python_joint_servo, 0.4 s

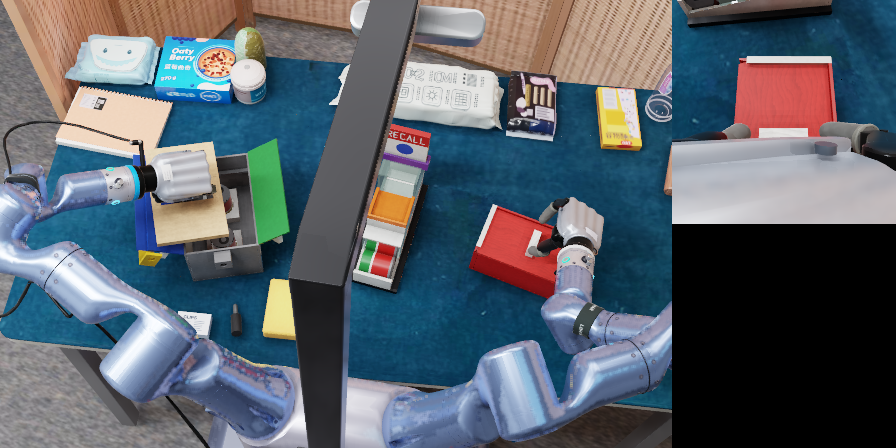R joints 28 -67 24 -113 -25 62 -25, 427 -310 125, 18 61 -77, 96 -27 1, 54, tips -23 70 136, -29 141 136, -29 83 76, -47 87 73, -63 88 64. L joints -37 -52 -4 -70 136 66 -6, 395 334 170, 9 13 -99, 36 -93 -9, 13, tips 32 91 130, 37 124 129, 36 85 76, 53 87 71, 71 91 66. Camera -339 -48 1463, 48 7 -87, 15 -99 0
right.servo_j([0.486, -1.177, 0.412, -1.978, -0.437, 1.081, -0.437])
right.gripper.move(0.054)
right.move_thumb(-0.023, 0.070, 0.136)
right.move_index(-0.029, 0.141, 0.136)
right.move_middle(-0.029, 0.083, 0.076)
right.move_ring(-0.047, 0.087, 0.073)
right.move_little(-0.063, 0.088, 0.064)
left.servo_j([-0.645, -0.913, -0.065, -1.223, 2.375, 1.149, -0.111])
left.gripper.move(0.013)
left.move_thumb(0.032, 0.091, 0.130)
left.move_index(0.037, 0.124, 0.129)
left.move_middle(0.036, 0.085, 0.076)
left.move_ring(0.053, 0.087, 0.071)
left.move_little(0.071, 0.091, 0.066)

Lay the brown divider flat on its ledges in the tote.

right.gripper.move(0.061)
left.servo_j([-0.699, -0.970, -0.072, -1.219, 2.380, 1.099, -0.103])
left.gripper.move(0.000)
